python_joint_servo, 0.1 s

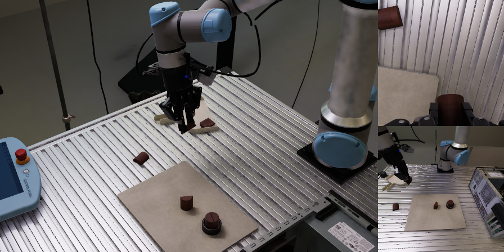R joints 30 -88 118 -108 -83 -159, 342 -258 125, -1 26 -97, -99 -14 -2, 25. Camera 931 535 891, -47 -63 -62, -80 60 0
arm.servo_j([0.529, -1.535, 2.056, -1.882, -1.451, -2.778])
arm.gripper.move(0.025)

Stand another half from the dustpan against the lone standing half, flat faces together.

arm.servo_j([0.532, -1.401, 2.012, -1.681, -1.117, -2.501])
arm.gripper.move(0.000)
